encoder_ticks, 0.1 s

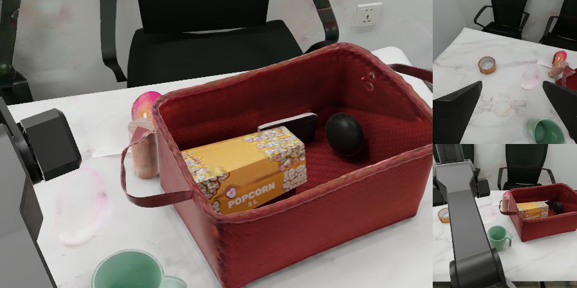R joints -1 70 73 -45 -1 0, 349 -2 283, 75 0 -67, 0 -100 -1, 86. Camera -120 -7 720, 61 -37 -71, -52 -85 0
2040,2843,2883,1531,2040,2047,86

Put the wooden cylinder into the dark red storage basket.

2040,2862,2896,1530,2051,2011,86
